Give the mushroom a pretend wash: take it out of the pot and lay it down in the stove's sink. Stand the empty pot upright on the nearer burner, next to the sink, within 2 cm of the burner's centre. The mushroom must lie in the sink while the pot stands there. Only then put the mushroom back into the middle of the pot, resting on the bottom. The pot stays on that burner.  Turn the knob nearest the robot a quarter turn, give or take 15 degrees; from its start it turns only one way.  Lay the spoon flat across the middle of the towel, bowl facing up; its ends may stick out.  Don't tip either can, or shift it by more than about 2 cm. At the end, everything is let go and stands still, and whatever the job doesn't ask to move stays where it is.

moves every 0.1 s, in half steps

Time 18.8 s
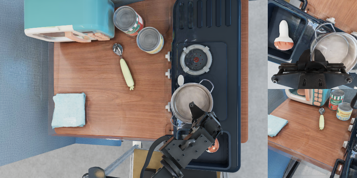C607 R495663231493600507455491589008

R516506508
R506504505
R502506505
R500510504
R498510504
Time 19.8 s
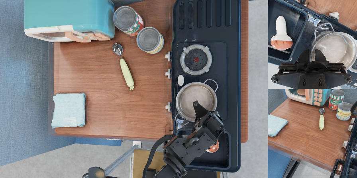C607 R497667231496600509456490589011

R500498504502502501512
hold
hold
hold
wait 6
R503464497
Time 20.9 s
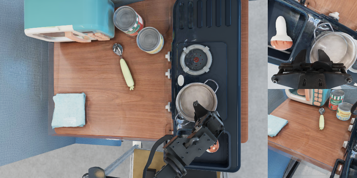C607 R496667231495600508456491590023

R510430493
R503438469498500495515
R498458442498500490515
R492474430497500492508
R491502428493498490500
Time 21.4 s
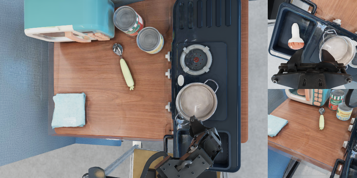C607 R495658222498600507458493590037

R493520435493498490500
R495522445493496490500
R494518455495496491500
R497508472498498495500
R499514484497498497500
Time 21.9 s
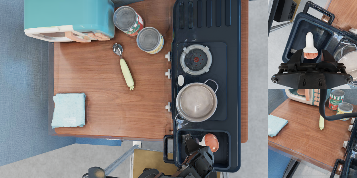C607 R494662212503600504457498590037

R502520492496498494500
R499520493495498496500
R497518497
R498516495
R500516496497498497500
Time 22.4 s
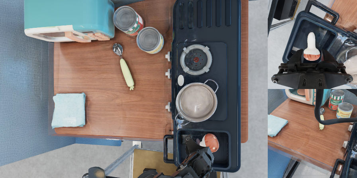C607 R494665211506600504457499590037

R498518495
R497516497
R497510497
R499506497
R499502497
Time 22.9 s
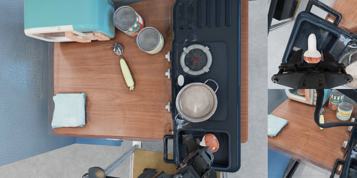C607 R494668210506600503457500590037

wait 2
R500522496497498497500
R499542493495498496500
R496550494
R496552498
R496540498
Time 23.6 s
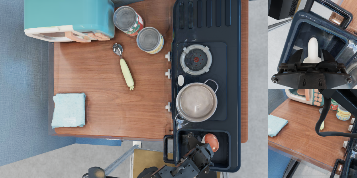C607 R494677210509600502457502590037

R495528496
R499514497500498500471
R499506497500498500471
R498502499498498499484
R498502499498500499490
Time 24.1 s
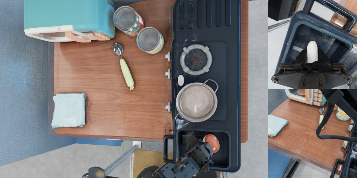C607 R494680210509600502457502590019

R499502497500498500490
R499502497499498502490
R503474499
R506446501
R504422500
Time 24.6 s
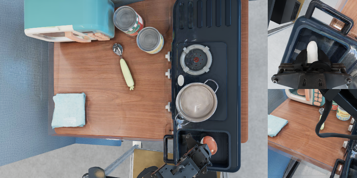C607 R493676209505600499457503590019

R509398504
R507414503503498495490
R506436501503498495490
R504464500
R504484500
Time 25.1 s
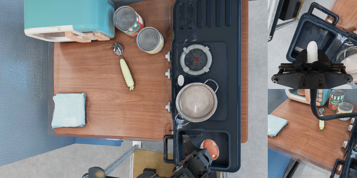C607 R493661210507600500456503590019

R503492499
R503492499
R503492499
R503492499
R503492499
R503494499
R503492499
R503494499
R503494499
R503494499
R503494499
R499484526502504501490
R494476552502512505490
R491478567502516505490
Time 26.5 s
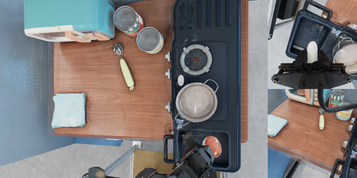C607 R494657213508600501460502592019

R486484573501512507490
R485482575501514507490
R489490552500510504490
R487500553502508505490
R484506563501514507490
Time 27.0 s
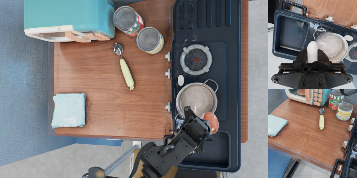C607 R492653230503600501472500596019

R481510575501514507490
R485510548499508506490
R489528524
R491542514
R492546512
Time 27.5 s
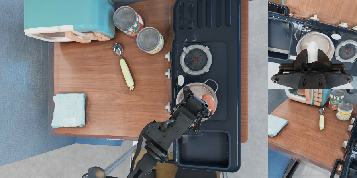C607 R491657239501600502476499597019

R491540509
R490534507
R490524507
R491522505
R495522502
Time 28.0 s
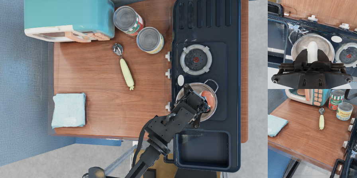C607 R490663240501600501476499597019

R493524501
R495522502
R494522499
R493518501
R493512501501500503514
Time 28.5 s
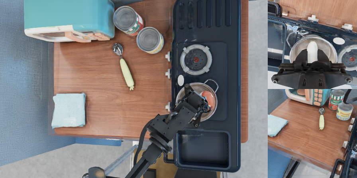C607 R490666240501600501477499597020

R493510501501500503510
R495508502500500500506
R495506502
R495506502
R496506500
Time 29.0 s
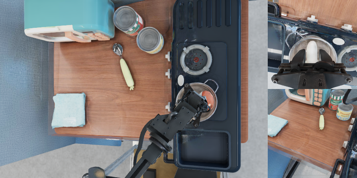C607 R490667240501600502476498597029

R496506500
R495506502
R495506502
R495506502
R496506500
R496506500
R496504500
R498504499
R496504500
R496504500
R496504500
R498504499
R498504499
R497504501
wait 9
R502468501
R504436502499502502500
R490430507497502501507
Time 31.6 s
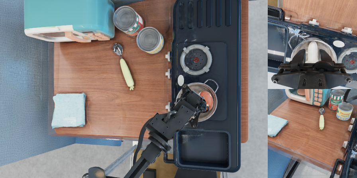C607 R489663239498600498477501597030

R479430517499502497507
R465462519485504493500
R460494521473504487500
R458506520466502487500
R457510522465504490500
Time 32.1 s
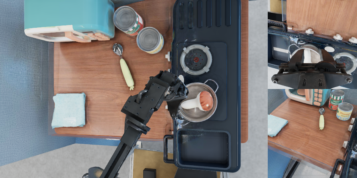C607 R479658244503598481484520597035

R460510519466504489500
R461510517466504489500
R466520511466504489500
R473530505466504487500
R485538495466506489500
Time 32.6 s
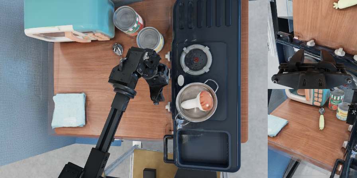C607 R470664246509587451492549587035

R497540488466506489500
R506540483467504489500
R509532484474504490500
R508522488481504493500
R509514489491502496500
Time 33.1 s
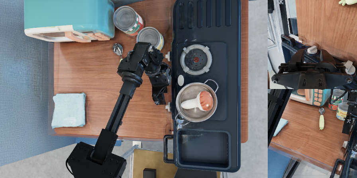C607 R470674242511573433498568574035

R509508489
R511506490
R512506488
R512506488
R509506489
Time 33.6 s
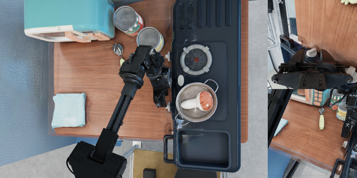C607 R470677240511572432498569572035

R511504490
R510500493
R511496494
R510494498
R510494498
R507494499
R509496500
R507496499
R507496499
R509494500
R509494500
R507496499
R507496499
R510494498
R512500492
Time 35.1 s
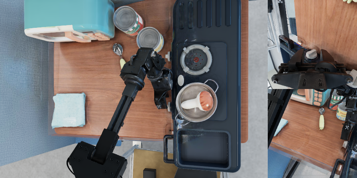C607 R470678239511572431498569572035

R516502485
R516502485
R514500489500500496500
R511502490
R508504488
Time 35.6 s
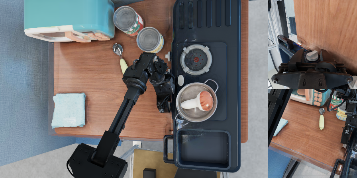C607 R472680236512571431498570572035

R508506488
R509502491
R509498495501500498483
R510494498501500498483
R509494500502500496491
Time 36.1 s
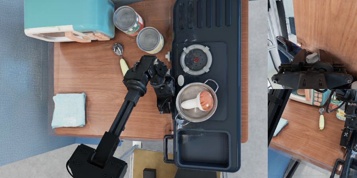C607 R472681235512571431498570572026

R509494500502500496492
R509494500499500497492
R508494497499500497492
R510494498
R510494498
R508494497
R509494500
R509494500
R509494500
R508494497
R509494500
R510494498
R509494500
R509494500
R509494500
R509494500
R507494499517500497490
R504496500534500498490
R504494502540502499490
R507494499538502498490
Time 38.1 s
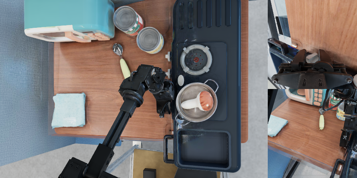C607 R472681235513584448498553585026

R508494502540502499490
R508492502540502499490
R508494502539502501490
R508494502541502501490
R506492501542502500490
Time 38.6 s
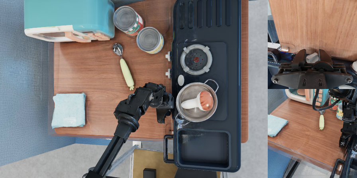C607 R472681236513597481498520598026

R508492502542502500490
R508492502539502501490
R506492501539502501490
R506492501541502501490
R507492499539502501490
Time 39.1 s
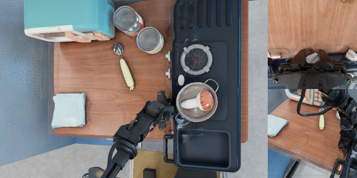C607 R472681237512598516499484599026

R510490498536502499490
R509492500533504500490
R509492500530504501490
R510492498530502501490
R510494498531502499490
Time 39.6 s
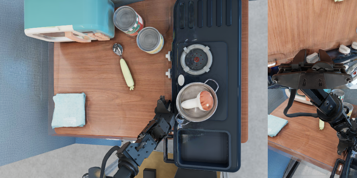C607 R472681237510589544499456590026

R511494496529504498490
R508496497529504498490
R505500498529504498490
R505498498531504499490
R508498497531504499490
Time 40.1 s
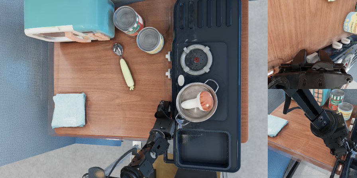C607 R472680237512574566499434575026

R509500495517504501514
R509500495504502502510
R508498497503500499505
R508496497
R505496498
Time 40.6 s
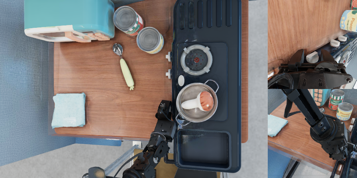C607 R472680237513571569501430571036

R505496498
R507498499
R505498498
R505498498
R505496498
R505496498
R505496498
R505498498
R505498498
R505496498
R505496498
R505498498
R505498498
R505496498
R491480487
R475464478
R473462496499488493505
R479468521494476489505
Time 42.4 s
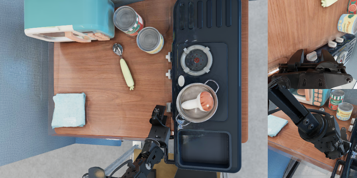C607 R468676233510573568499432573038

R482478529492468488500
R486478531494464484500
R485482528494464484500
R480486528493464486500
R479488528493464486500
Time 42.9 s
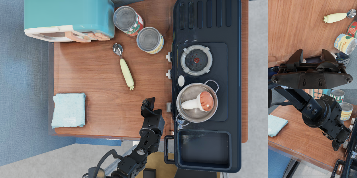C607 R463674238500579561469441575039

R479488526491464485500
R479488526491462487500
R479486528492462488500
R481488527491464487500
R479488526490462489500
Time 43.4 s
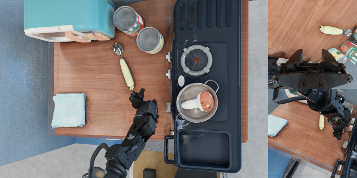C607 R458672244491585553441453565039

R479488526490462489500
R482488525491462487500
R482488525491464487500
R480490524488464488500
R480492524488464488500
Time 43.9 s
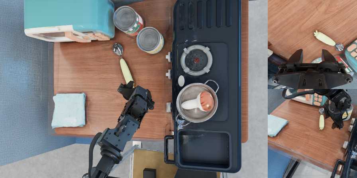C607 R453670249486591540418466547039

R480494524488464488500
R481498522488464488500
R481500522489464486500
R483502523489462486500
R483504523489462486500
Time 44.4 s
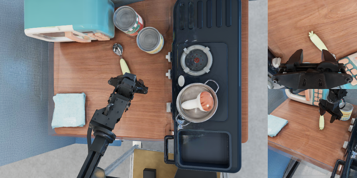C607 R448671254485596525405479523039

R484508521489462486500
R485510519489462486500
R485512519489460486500
R485514517489462486500
R494508513493476492500
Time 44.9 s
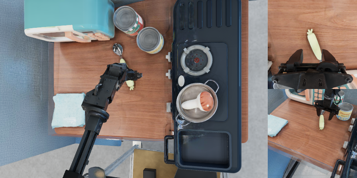C607 R443674257490599512401490496039

R495506511494478493500
R495508511493476490500
R493508510492476490500
R497504507494482493500
R498502508496484494500
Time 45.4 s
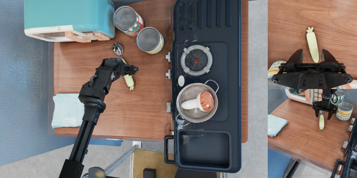C607 R442677259494600505402495481039

R498504508494480493500
R496506509493478492500
R496504509494480493500
R497500507498488495500
R500496504499494497500
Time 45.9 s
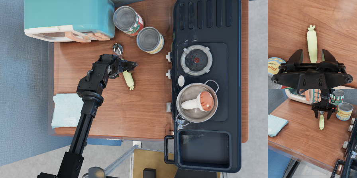C607 R440679260497600501405498470039

R504496502
R504496502
R504494502
R504494502
R505494504
R505494503
R504494502
R505496503
R505496503
R504494502
R504494502
R503508508499494497500
R500522515499490497500
R501528507500490496500
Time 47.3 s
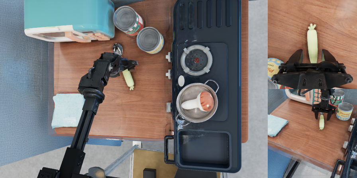C607 R440682261497600499405497469039

R501526498502494496500
R503512499501496498470
R503504497498496499470
R503500499499496497483
R504500500499496497490
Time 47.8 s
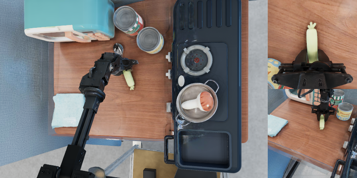C607 R440684262498600501405499468020

R503498497498496499490
R503500497498496499490
R505472503
R506442505
R506440496
R505446489505496498490
R504466491
